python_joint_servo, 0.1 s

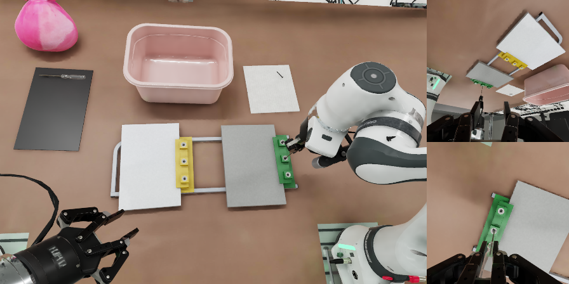R joints 73 -28 -45 -165 -31 141 -144, 280 -331 137, 1 0 -100, -35 94 -1, 10. L joints -75 -44 -14 -168 52 158 99, 65 97 318, 46 -58 -67, 78 62 0, 38. Camera 10 -9 859, 37 -11 -92, -4 -99 10
right.servo_j([1.272, -0.486, -0.779, -2.878, -0.539, 2.464, -2.514])
right.gripper.move(0.010)
left.servo_j([-1.313, -0.762, -0.244, -2.925, 0.904, 2.750, 1.730])
left.gripper.move(0.038)

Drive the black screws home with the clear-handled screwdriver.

right.servo_j([1.272, -0.487, -0.776, -2.874, -0.539, 2.457, -2.514])
right.gripper.move(0.000)
